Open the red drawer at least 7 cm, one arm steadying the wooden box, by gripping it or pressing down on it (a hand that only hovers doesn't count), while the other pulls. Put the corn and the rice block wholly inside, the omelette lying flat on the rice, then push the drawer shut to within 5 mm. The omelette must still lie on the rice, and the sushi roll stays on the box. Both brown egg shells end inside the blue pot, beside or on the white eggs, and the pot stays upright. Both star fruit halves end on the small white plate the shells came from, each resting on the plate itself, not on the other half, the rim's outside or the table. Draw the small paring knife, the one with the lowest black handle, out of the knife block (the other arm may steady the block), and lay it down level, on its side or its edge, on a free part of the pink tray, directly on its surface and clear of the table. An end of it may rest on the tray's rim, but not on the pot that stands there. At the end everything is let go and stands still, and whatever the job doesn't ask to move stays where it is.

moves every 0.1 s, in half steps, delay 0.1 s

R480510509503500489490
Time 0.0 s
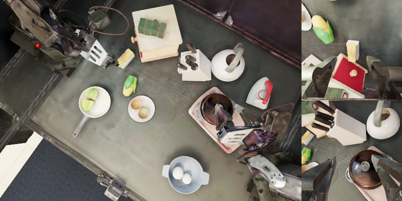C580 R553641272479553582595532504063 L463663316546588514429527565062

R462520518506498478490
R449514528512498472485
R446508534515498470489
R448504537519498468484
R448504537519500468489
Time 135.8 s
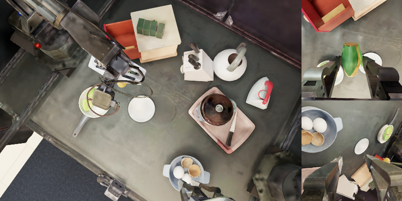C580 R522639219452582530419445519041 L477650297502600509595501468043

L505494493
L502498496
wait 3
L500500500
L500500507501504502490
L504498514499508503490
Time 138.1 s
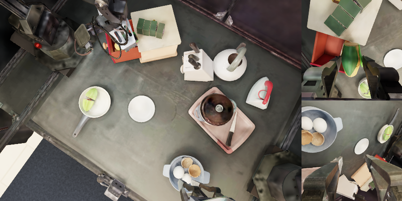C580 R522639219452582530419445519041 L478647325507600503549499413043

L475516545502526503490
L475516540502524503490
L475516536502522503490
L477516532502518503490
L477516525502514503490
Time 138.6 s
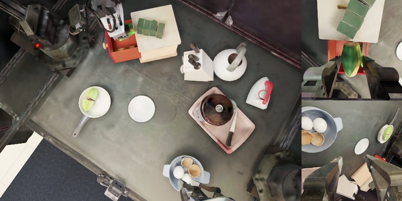C580 R522639219452582530419445519041 L475647333510599502528499404042

L481516518501510506490
L484516512501504506490
L484514509501500506490
L487514505501500506490
L490514506
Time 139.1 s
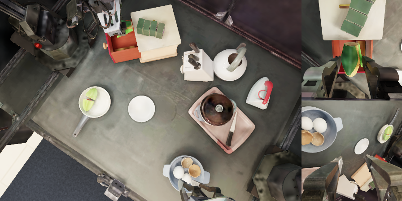C580 R522639219452582530419445519041 L474647335511599502522499402042

L489514504500498507490
L489514504500498507490
L491512505
L492510502
L496506500
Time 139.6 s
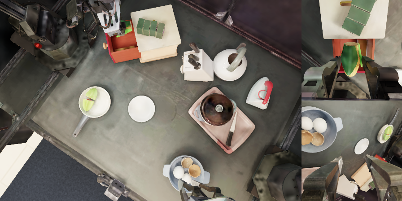C580 R522639219452582530419445519041 L473649336509600502522500402042

hold
hold
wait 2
L495510496504502502490
L492520491507506505490
L493518488507506505490
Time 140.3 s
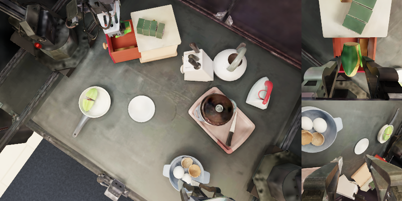C580 R522639219452582530419445519041 L472650336507600503522501402041

L499520494512504505490
L501524502516502504490
L500526504520502502490
L499528505523502503490
L500528504523502503490
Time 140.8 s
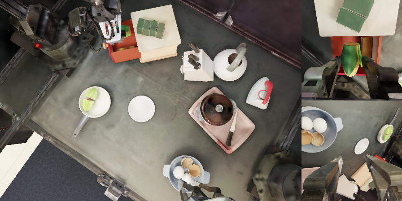C580 R522639219452582530419445519041 L471656336502599514520513403041

L500528504521502504490
L500528507521502504490
L500526507521502504490
L501526509519500501490
L501524509516500500490
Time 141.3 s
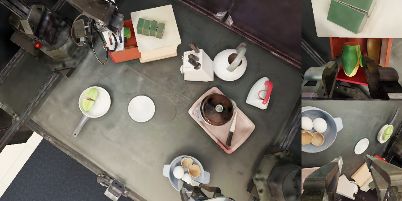C580 R522639219452582530419445519041 L470662338499596529520529406041

L501524509511500498490
L501524509509500499490
L501526506
L500526504
L503518501501500497490
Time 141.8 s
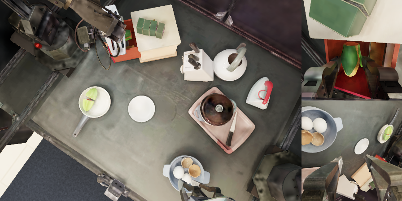C580 R522639219452582530419445519041 L470668339498593535521535409041

L509508499499500494490
L506502499
L504500500
hold
hold
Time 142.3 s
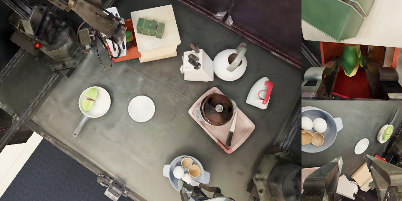C580 R522639219452582530419445519041 L471669339500594535522534409041

L501498502502500499514
L501498502502500499506
hold
hold
hold
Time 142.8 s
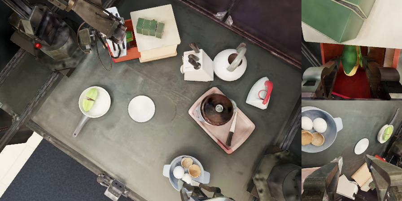C580 R522639219452582530419445519041 L471669339500594535522534409044

L506490499500500496500
L508480498
L508470498
L508466498498502497500
L507464496495502496500
